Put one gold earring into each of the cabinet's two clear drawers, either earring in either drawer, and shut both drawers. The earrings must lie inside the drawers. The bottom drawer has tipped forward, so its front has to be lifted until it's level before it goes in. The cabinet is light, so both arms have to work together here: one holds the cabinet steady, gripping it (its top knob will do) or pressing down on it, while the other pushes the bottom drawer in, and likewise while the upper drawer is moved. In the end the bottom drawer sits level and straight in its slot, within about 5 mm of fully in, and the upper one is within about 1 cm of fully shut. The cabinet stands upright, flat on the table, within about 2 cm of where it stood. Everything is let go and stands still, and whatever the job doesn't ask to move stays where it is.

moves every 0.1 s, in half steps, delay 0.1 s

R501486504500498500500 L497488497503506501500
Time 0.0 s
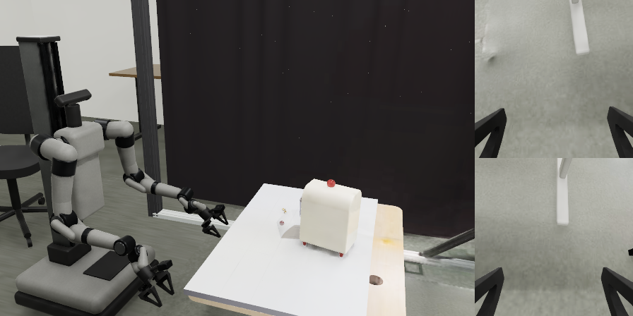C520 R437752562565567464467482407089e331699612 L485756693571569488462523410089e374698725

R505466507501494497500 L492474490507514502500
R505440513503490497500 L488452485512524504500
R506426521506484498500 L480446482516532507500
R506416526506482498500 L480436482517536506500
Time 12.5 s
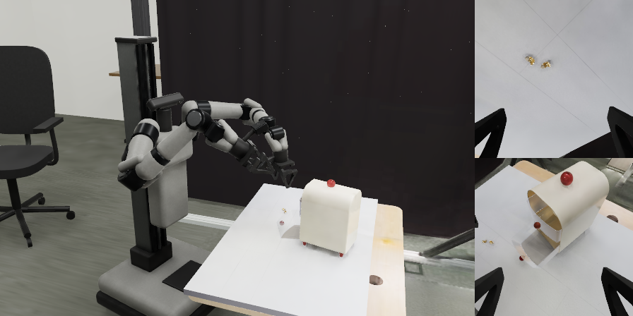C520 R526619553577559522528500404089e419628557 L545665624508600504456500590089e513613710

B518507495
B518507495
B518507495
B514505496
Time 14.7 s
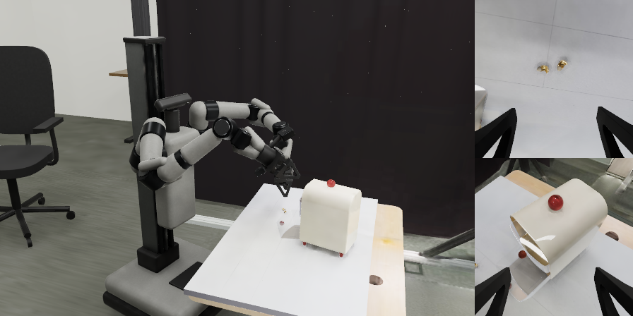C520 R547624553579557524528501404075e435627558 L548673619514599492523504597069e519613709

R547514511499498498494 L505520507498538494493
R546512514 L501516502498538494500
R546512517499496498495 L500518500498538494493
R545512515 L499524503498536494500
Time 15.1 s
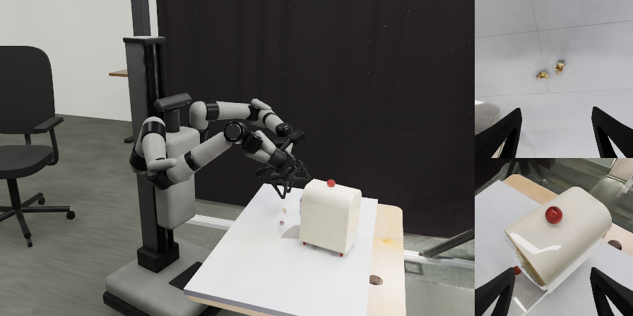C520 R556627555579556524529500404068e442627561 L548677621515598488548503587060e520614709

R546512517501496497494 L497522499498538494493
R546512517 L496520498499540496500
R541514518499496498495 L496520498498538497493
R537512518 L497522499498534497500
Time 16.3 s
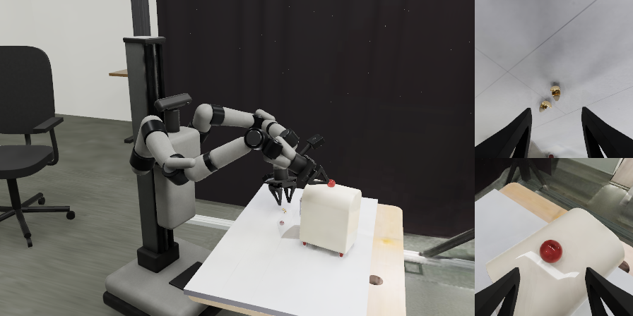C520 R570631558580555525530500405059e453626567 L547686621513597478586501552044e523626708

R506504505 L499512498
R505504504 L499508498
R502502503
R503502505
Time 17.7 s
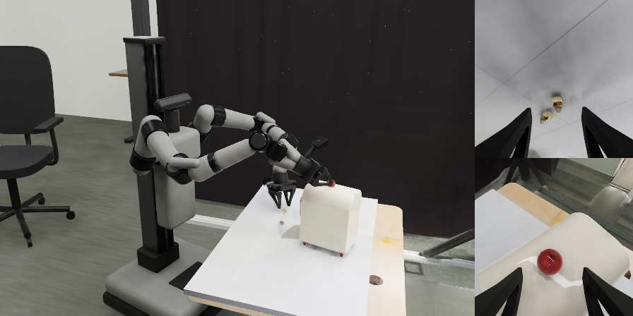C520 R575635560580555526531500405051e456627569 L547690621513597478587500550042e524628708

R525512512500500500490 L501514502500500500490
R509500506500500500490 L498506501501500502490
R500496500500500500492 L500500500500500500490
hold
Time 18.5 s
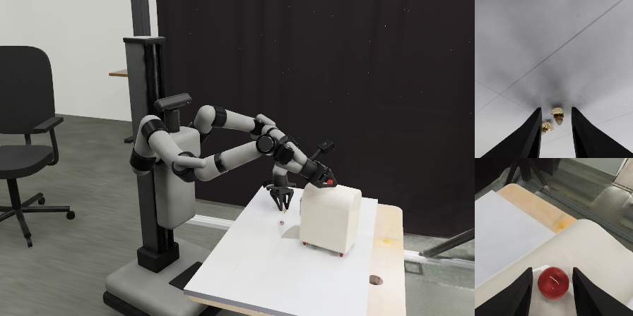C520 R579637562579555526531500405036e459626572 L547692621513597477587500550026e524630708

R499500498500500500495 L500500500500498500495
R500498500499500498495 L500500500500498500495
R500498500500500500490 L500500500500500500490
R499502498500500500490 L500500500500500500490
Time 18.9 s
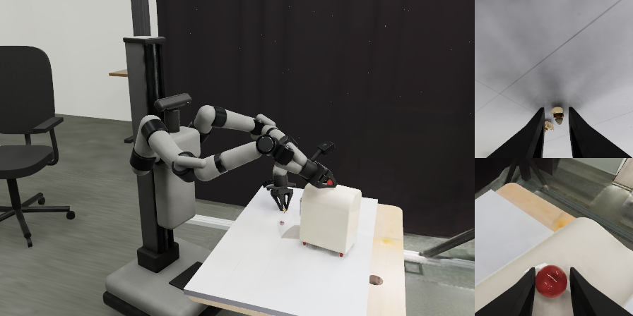C520 R579637561579555526531500405028e459626572 L547692621513597477587500550018e524630708

R500500500500500500490 L501502502500500500491
R500500500500500500490 L500502500500500500494
R500500500500500500495 L498502501500500500495
R500500500500500500495 L500500500500500500495
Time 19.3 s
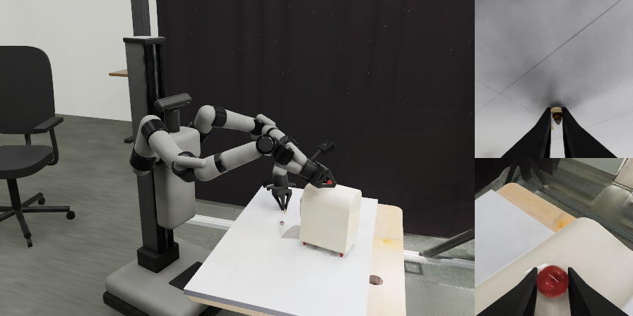C520 R579637561579555526531500405027e459626572 L547692621513597477587500550009e524630708

R500500500500500500495 L499498498500500500495
R500500500500500500505 L500500500500500500505
L502482499500494500500
L502464496499490498500
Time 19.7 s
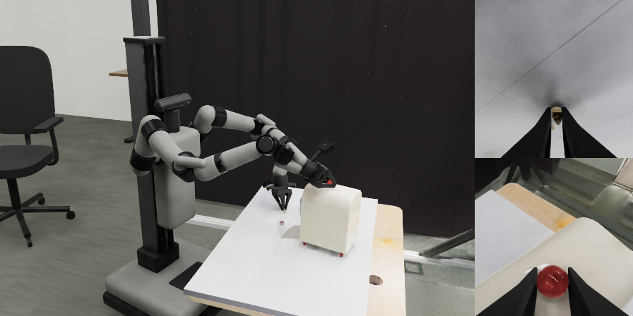C520 R579637561579555526531500405027e459626572 L546691621512597477586502550009e524629708

L510446476498484497500
L518440463498478494500
L515448458497480495500
L508454445496484498500
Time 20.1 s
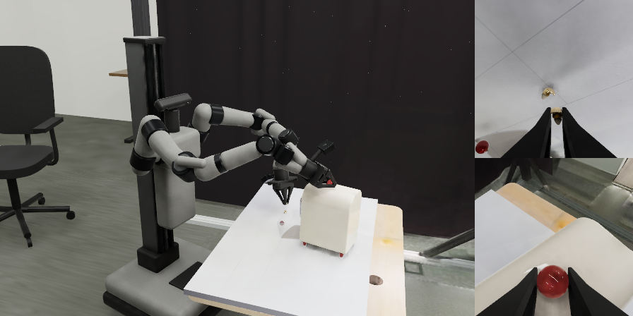C520 R579637561579555526531500405027e459626572 L548681615517596477580501561009e524623705

L515462441498482497500
L511464439498484497500
L502466433498484497500
L505472431498482497500
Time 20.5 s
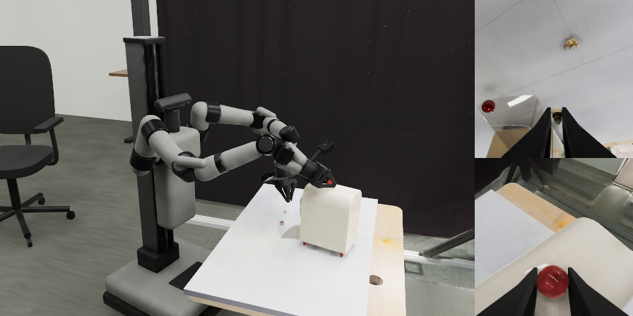C520 R579637561579555526531500405027e459626572 L551673602522595478570500571009e524620695

L501476431499484498500
L495484437499484498500
L496490445499486498500
L493496451499490498500
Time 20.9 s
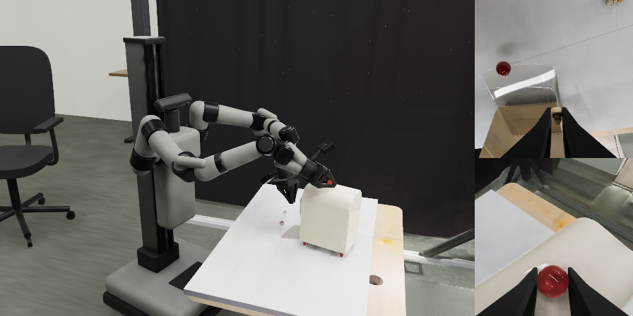C520 R579637562579555526531500405027e459626572 L551671592525595479563501578009e525619687

L495496462499490498500
L497496471499492498500
L501498484
L501500487502496499500
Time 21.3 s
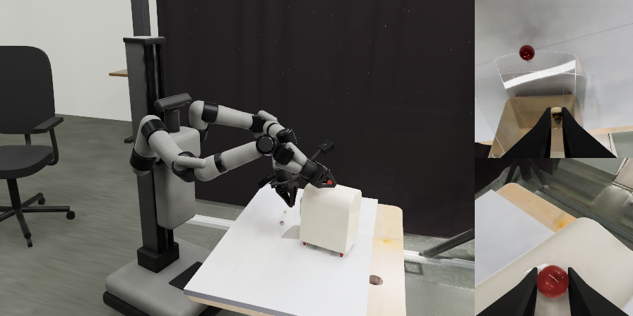C520 R579637562579555526531500405027e459626572 L549670585526594479559502580009e525620681

L503500486502494499500
L500498483
L499498484500496500500
L500498486501494497500
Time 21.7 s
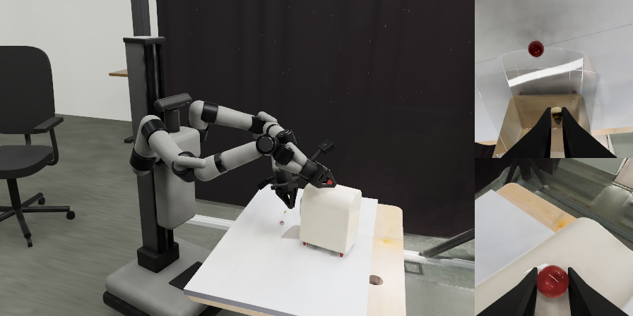C520 R579637562579555526531500405027e459626572 L549670582526594480557502582009e524620678

L500500486501494497500e494488485
L500500490e495484489
L502498496
L503496498
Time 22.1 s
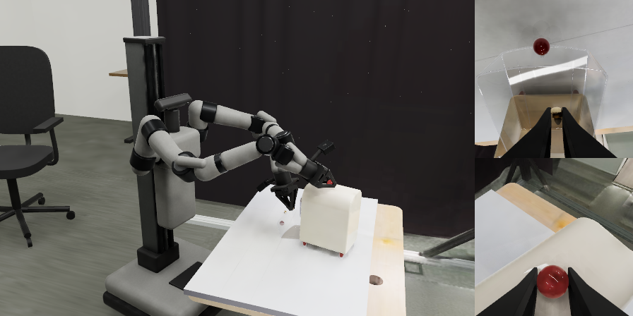C520 R579637562579555526531500405027e459626572 L549670581528594481555500583009e524619677

hold
hold
hold
hold
hold
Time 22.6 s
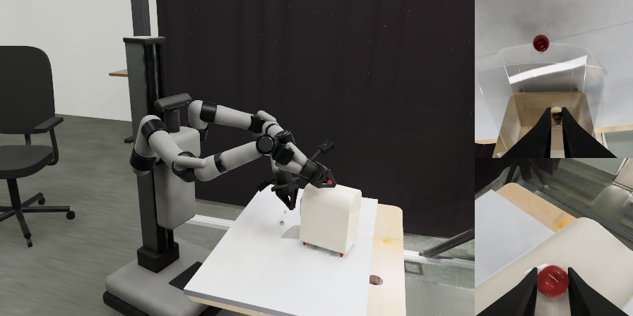C520 R579637562579555526531500405027e459626572 L550670581528594481555500584009e523619676

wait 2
L505520497501500502500
L510540493502500503500
L510560490503500505500
L510576490505502507500
L510570490505502507500
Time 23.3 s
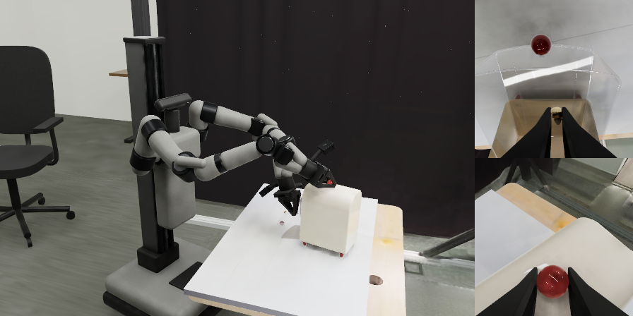C520 R579637562579555526531500405027e459626572 L553681579526595483554500584009e523623672

L508562490503502505500
L502530492
L498512497
L497502499501500502517
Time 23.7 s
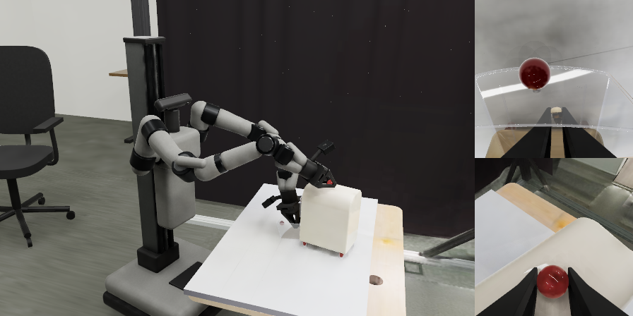C520 R579637562579555526531500405027e459626572 L553687578524596484554500584011e523627669

L497500499500500500517
L500500500500502500512
hold
hold
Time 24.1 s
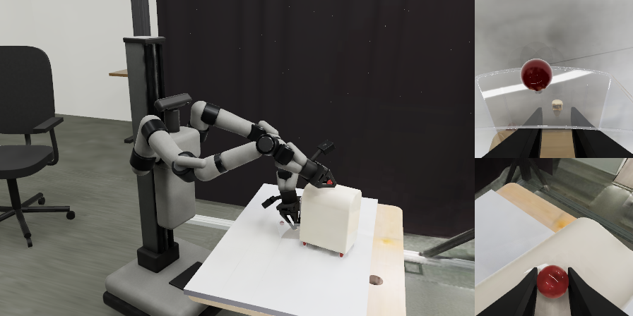C520 R579637562579555526531500405027e459626572 L553687578524596484555500584025e523627669

hold
hold
L495484503497500495500
L491464504492500489500
L481436511485500479500
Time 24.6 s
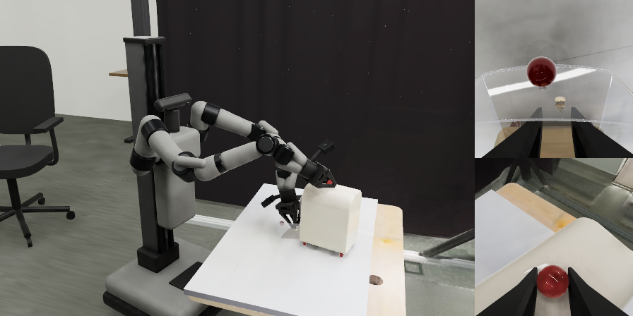C520 R579637562579555526531500405027e459626572 L551683578529594480555501583025e524625675

L478418518482498471500
L459440526482500471507
L450474533483498473507
L451500534489498481500
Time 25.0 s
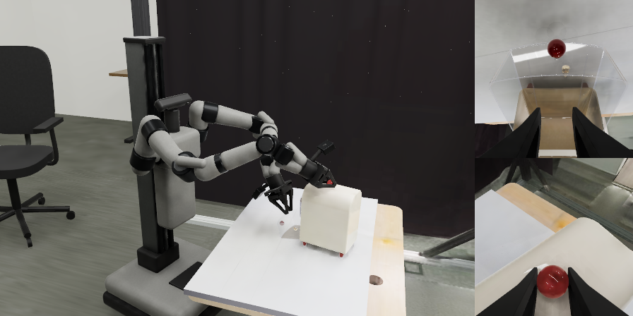C520 R579637562579555526531500405027e459626572 L541672581545583468556501583031e524621686

L466518528490498482505
L481524518489498481500
L480530516491500484500
L479528512493500490500
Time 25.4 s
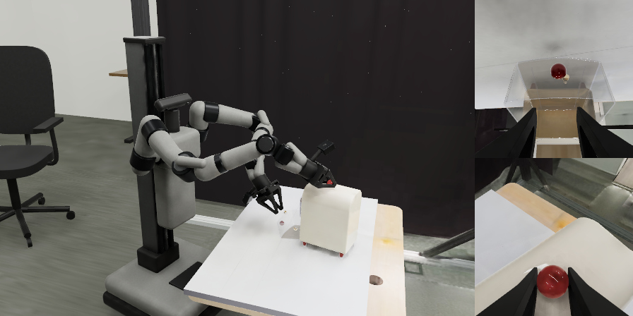C520 R579637561579555526531500405027e459626572 L537676584554576463556500583035e524622691

L496518505494498492500
L503518501497498495500
L503520501498500497500
L503518501
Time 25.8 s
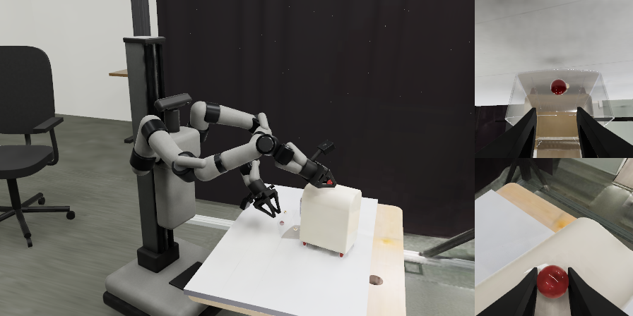C520 R579637561579555526531500405027e459626572 L537679585558571461555500583035e524624693

L503518498498500497500
L505518497
L502518499499500498500
L499508498
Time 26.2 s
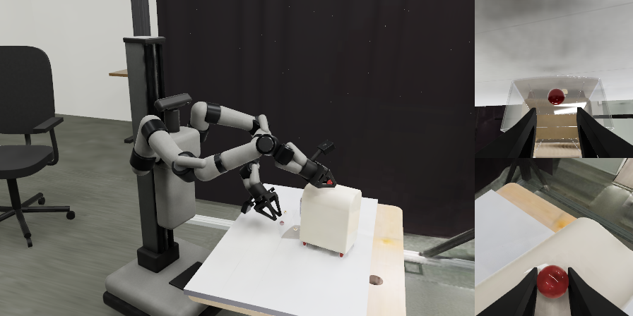C520 R579637561579555526531500405027e459626572 L538682585560570461555500584035e524626693

hold
hold
hold
L507510493
L515520490
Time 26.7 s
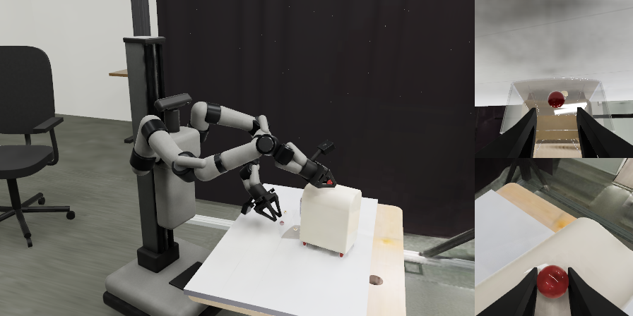C520 R579637561579555526531500405027e459626572 L538682584560570460555501583035e524627692

L522526490
L521524488
L511516492500500500495
L502508496500500500495
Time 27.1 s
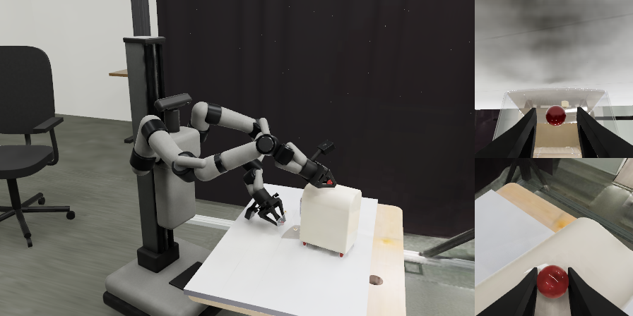C520 R579637561579555526531500405027e459626572 L542686582560570461554501584034e525629690

L499500498500500500492
L500500500500500500495
hold
hold
